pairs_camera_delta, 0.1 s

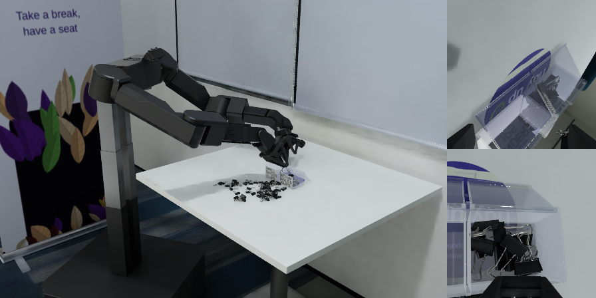R 243 60 1905, 65 66 36, 53 -5 -85, 23. L 293 30 2087, 13 81 -57, 50 -56 -67, 60. Camera 802, 0 -94 -34

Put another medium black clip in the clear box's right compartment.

R: position x=+35 y=+4 z=-4 rotation rx=-0.5 ry=-5.8 rz=-3.2 grip=-4 | L: position x=+0 y=+0 z=+0 rotation rx=+0.0 ry=+0.0 rz=+0.0 grip=+1
